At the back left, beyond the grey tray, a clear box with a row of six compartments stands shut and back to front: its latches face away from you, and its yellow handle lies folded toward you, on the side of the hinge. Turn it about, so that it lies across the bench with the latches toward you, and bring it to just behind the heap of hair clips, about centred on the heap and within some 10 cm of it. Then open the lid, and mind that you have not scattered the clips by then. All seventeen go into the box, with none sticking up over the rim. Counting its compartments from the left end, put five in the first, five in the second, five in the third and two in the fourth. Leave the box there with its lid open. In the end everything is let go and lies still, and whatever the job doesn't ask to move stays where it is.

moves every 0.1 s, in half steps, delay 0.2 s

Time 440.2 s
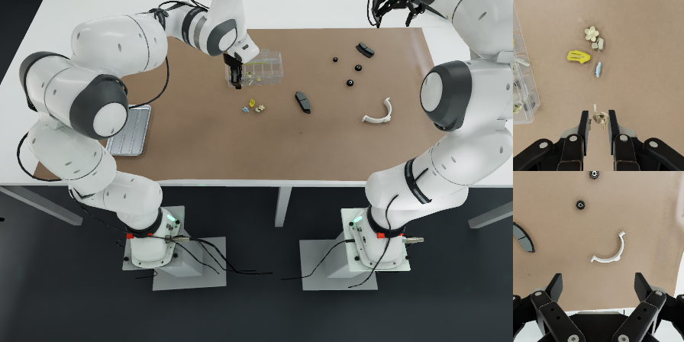C564 R605665455506600493600494496087e602605341 L480709440502600500497500400023e411610346

L506542606500492504490
L502542614500490506490
L502538596500490506490
L502542598500490506490
L502544602500490506490
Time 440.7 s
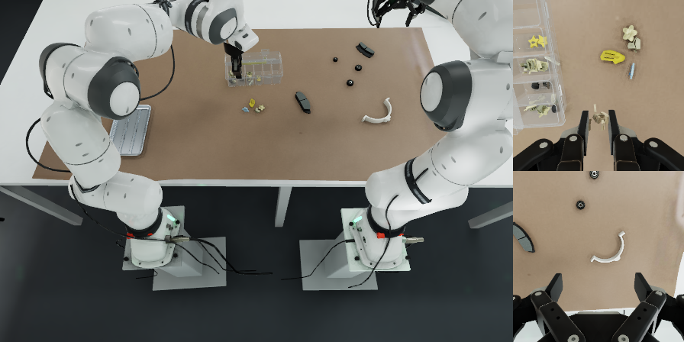C564 R605665455506600493600494496087e602605341 L480713456503600499500499400022e413614359

L500544606502490506490
L500542596500490506490
L501552582500490506490
L503556568500492508490
L502558556502492508490
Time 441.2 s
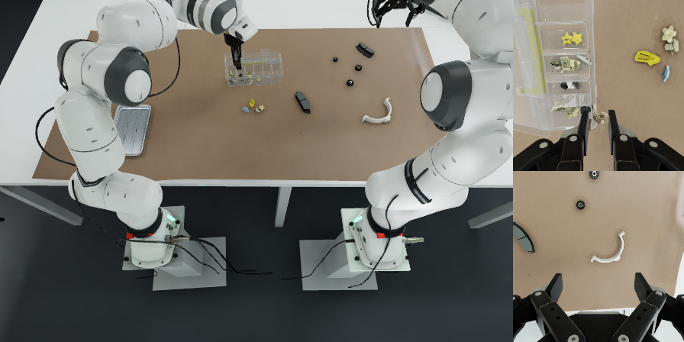C564 R605665455506600493600494496087e602605341 L479716469503600499503499400022e415621370

L502554548502494508490
L501544538502494508490
L501542532502496508490
L501542528504496508490
L501544524504496508490
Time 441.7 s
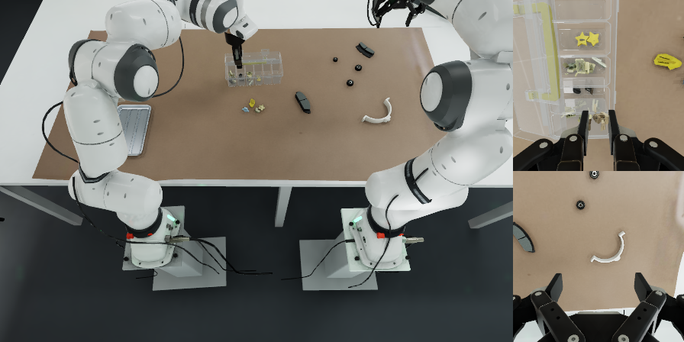C564 R605665455506600493600494496087e602605341 L479721475504600498505498400022e416625376

L501548524504496508490
L501550524504496508490
L503548526504496508490
L503542526506496506490
L503536526506496506490
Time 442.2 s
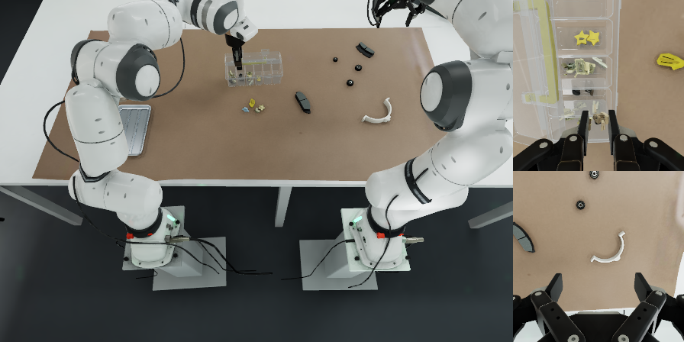C564 R605665455506600493600494496087e602605341 L479723475503600497505497400022e417626378

L503532526506496506490
L503532524506496506490
L503532524506496506490
L503532524506496506490
L503532524506496506490
L503532524506496506490
L505530520504496506490
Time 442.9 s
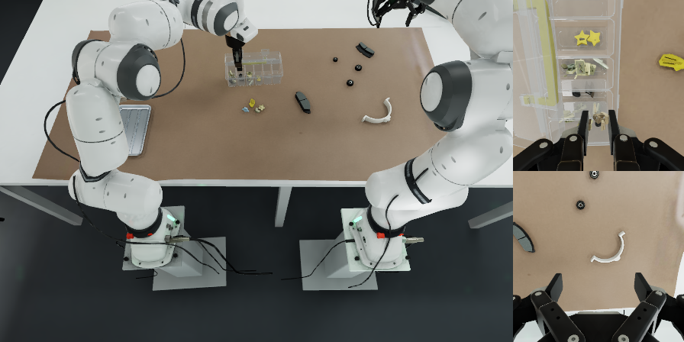C564 R605665455506600493600494496087e602605341 L479725476503600497505497400022e417627378

L507520514
L506508510
L502498508
L500494506
L498496504
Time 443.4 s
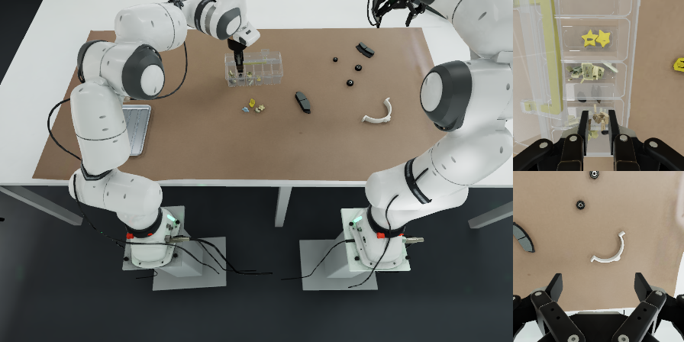C564 R605665455506600493600494496087e602605341 L479729478501600499507499400022e418629380

hold
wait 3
L500510498
L498518498
L498518498
L500522498
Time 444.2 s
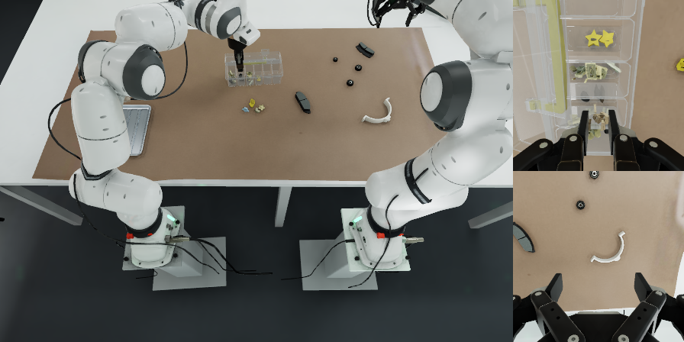C564 R605665455506600493600494496087e602605341 L479729479500600500507500400022e418629381

L500522500
L502522500
L500522498
L500522498
L498522496
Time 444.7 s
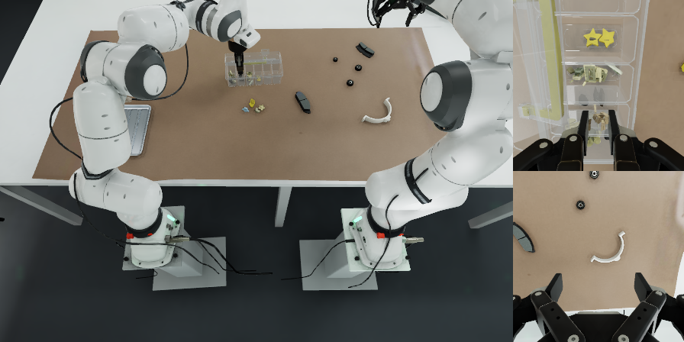C564 R605665455506600493600494496087e602605341 L479732479500600499507499400022e419630382

L498518496
L498512496
L498508496
L498504496
L498502494
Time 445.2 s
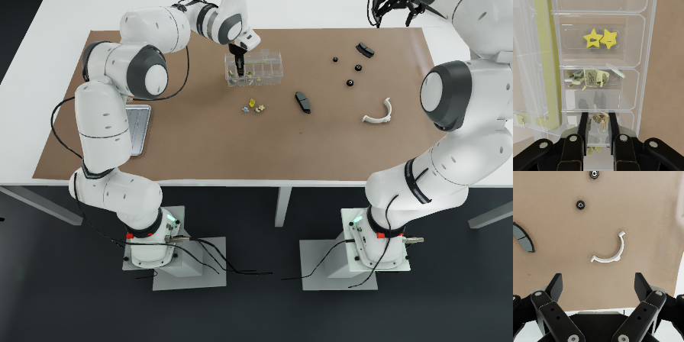C564 R605665455506600493600494496087e602605341 L479735479500600499507499400022e419632383

L498502494
L498502494
L498502494
L498502496
L498502494
L496500494
L496498496
L496498496
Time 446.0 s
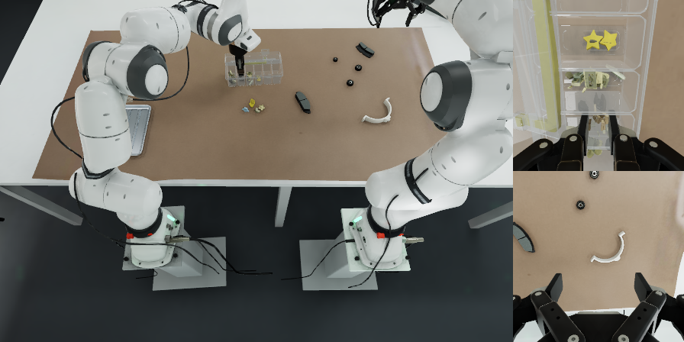C564 R605665455506600493600494496087e602605341 L480736479500600499507499400022e419632383

L496498496
L496498496502500500514
L496498496502500500505
L496498496500500500505
L496496494
L496496494
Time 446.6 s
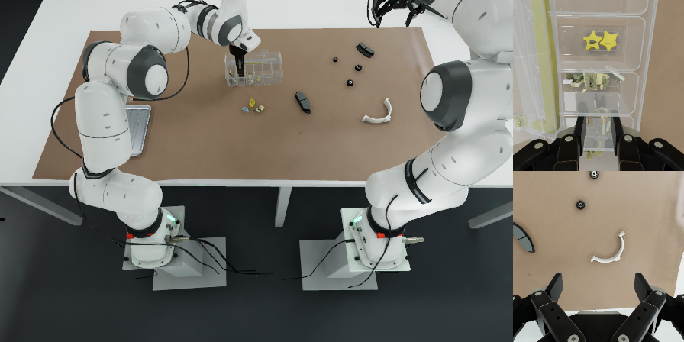C564 R605665455506600493600494496087e602605341 L480736479500600500507500400029e419632383

L496496494
L496496494
L496496494
L496496494
L496496494
L496496496
L496494496
L496476496
L496456496
L496440496
L496430494
L498426494
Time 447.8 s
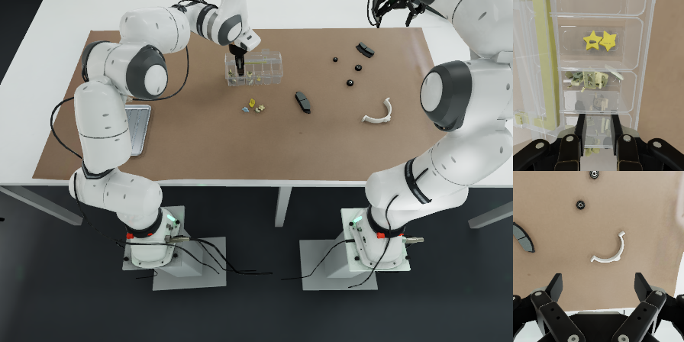C564 R605665455506600493600494496087e602605341 L480734479500600500507500400027e419631382

L500426494
L507450464496484498527
L514472435496468496527
L519490407496454496525
L520498389496448496512
